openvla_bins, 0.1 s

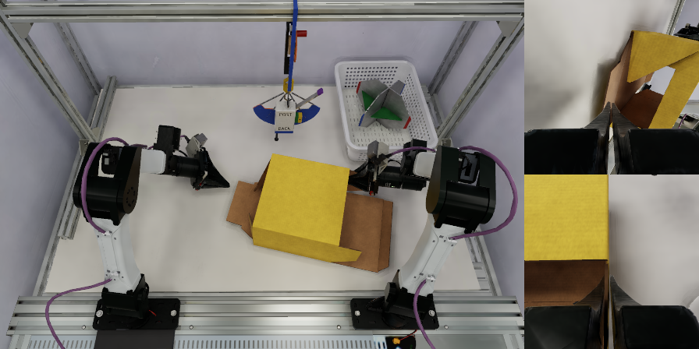R 230 13 1022, -95 -11 27, 25 -82 51, 2. L -105 24 1052, 85 12 51, 50 -52 -70, 0. Camera 954, -1 -51 -86

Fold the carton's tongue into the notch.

128 128 128 128 128 128 0 128 129 130 128 128 128 0
